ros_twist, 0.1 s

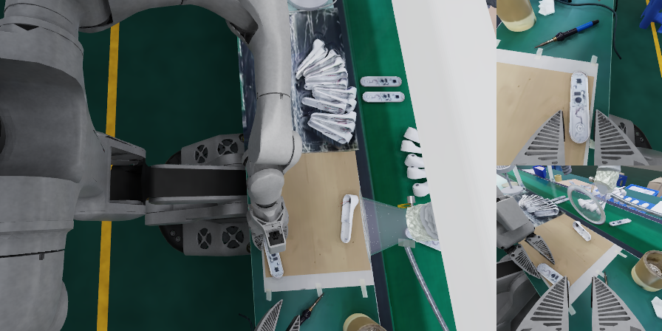R 204 -354 149, 50 50 -71, 71 -71 0, 42. L 190 -199 29, 8 -47 -88, -99 -16 0, 54. Base. Camera 130 -138 845, 1 20 -98, 100 -7 0

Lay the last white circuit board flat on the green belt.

right_twist: {linear: {x: 0.000, y: 0.000, z: 0.000}, angular: {x: 0.00, y: 0.00, z: 0.00}}
right_gripper: {position: 0.042}
left_twist: {linear: {x: -0.003, y: -0.001, z: -0.011}, angular: {x: 0.00, y: 0.00, z: 0.00}}
left_gripper: {position: 0.056}
cmd_vel: {linear: {x: 0.000, y: 0.000}, angular: {z: 0.00}}
